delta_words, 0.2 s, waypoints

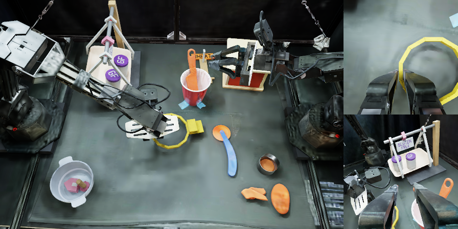R 116 552 513, -95 14 28, 30 20 93, 22. L -62 772 403, -8 93 35, 98 2 17, 6. Camera 812, 0 85 52, 100 0 0

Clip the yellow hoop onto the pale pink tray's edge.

R right 0 tipaway 0 open 1 L left 4 up 65 away 29 tipaway 2 tipright 1 close 6
